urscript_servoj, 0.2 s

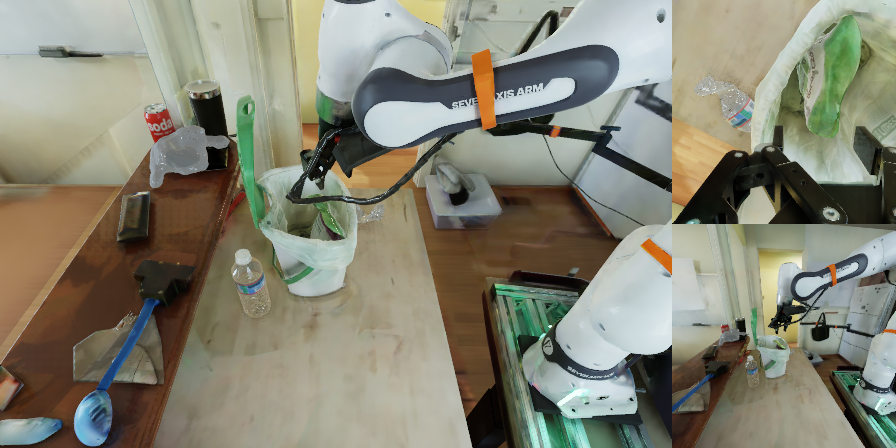R joints -35 -11 21 -119 -7 118 37, 524 -161 299, 12 -21 -97, 76 65 -5, 62. Camera 439 406 726, 10 -71 -69, -99 -14 0
servoj([-0.6193, -0.1939, 0.3649, -2.0731, -0.1203, 2.0630, 0.6441])
rq_move(76)

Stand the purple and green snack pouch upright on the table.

servoj([-0.6184, -0.0981, 0.4124, -1.9691, -0.1907, 1.9655, 0.7833])
rq_move(75)
